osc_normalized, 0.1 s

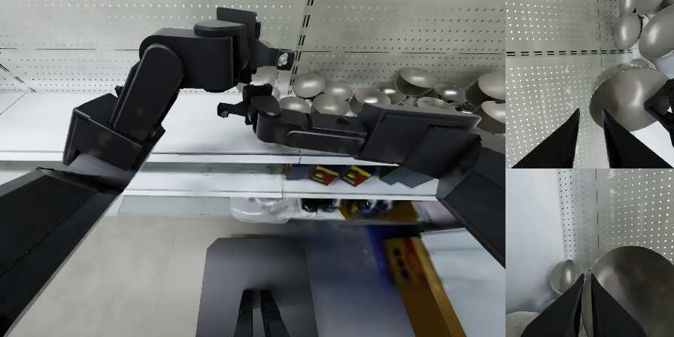R 631 35 154, 94 30 -15, 18 -7 98, 10. L 615 24 279, 92 -33 -22, -20 8 -98, 33. Base. Camera 217 24 428, 49 0 -87, 0 -100 0

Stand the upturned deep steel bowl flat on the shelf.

[0.000, 0.000, 0.000, 0.000, 0.000, 0.000, 1.00, 0.028, -0.012, 0.000, 0.005, 0.003, 0.001, 0.33, 0.000, 0.000, 0.000]
